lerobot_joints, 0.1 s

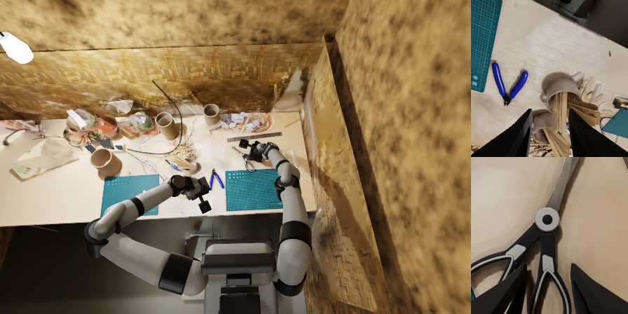R joints -61 4 -89 -27 46 10 -42, 562 -78 17, 14 38 -91, 94 -33 1, 41. L joints -94 65 -104 -119 -24 -13 -54, 311 175 176, 8 3 -100, -43 90 -1, 34. Camera -12 -2 1251, 42 1 -91, -2 -100 -2
{"right_j1.pos": -61.3, "right_j2.pos": 3.8, "right_j3.pos": -89.1, "right_j4.pos": -26.9, "right_j5.pos": 45.7, "right_j6.pos": 10.3, "right_j7.pos": -42.3, "right_grip.pos": 45, "left_j1.pos": -93.8, "left_j2.pos": 64.6, "left_j3.pos": -104.1, "left_j4.pos": -118.9, "left_j5.pos": -23.6, "left_j6.pos": -13.5, "left_j7.pos": -54.4, "left_grip.pos": 38}

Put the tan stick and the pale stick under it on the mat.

{"right_j1.pos": -62.9, "right_j2.pos": 5.4, "right_j3.pos": -89.6, "right_j4.pos": -29.3, "right_j5.pos": 46.6, "right_j6.pos": 11.4, "right_j7.pos": -42.8, "right_grip.pos": 47, "left_j1.pos": -93.8, "left_j2.pos": 64.6, "left_j3.pos": -104.1, "left_j4.pos": -118.9, "left_j5.pos": -23.6, "left_j6.pos": -13.5, "left_j7.pos": -54.4, "left_grip.pos": 38}
